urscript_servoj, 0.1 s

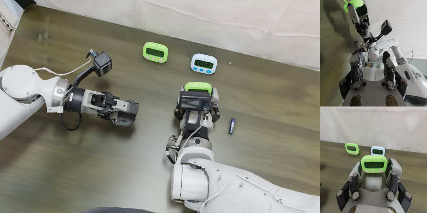R joints -25 -73 -25 -78 29 51 -53, 518 -27 90, 96 13 -23, 14 -99 1, 71. L joints 43 -46 -23 -67 -56 -26 -64, 408 110 175, 4 -99 -14, 1 -14 99, 49. Camera 184 -2 1044, 27 6 -96, 21 -98 0
servoj([-0.4417, -1.2811, -0.4386, -1.3631, 0.5013, 0.8920, -0.9193]) # right
rq_move(104) # right
servoj([0.7425, -0.8051, -0.3971, -1.1681, -0.9775, -0.4485, -1.1107]) # left
rq_move(152) # left

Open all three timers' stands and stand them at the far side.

servoj([-0.5698, -1.4234, -0.3143, -1.1419, 0.5797, 0.9475, -0.9893]) # right
rq_move(188) # right
servoj([0.7435, -0.8051, -0.3971, -1.1681, -0.9775, -0.4485, -1.1098]) # left
rq_move(154) # left
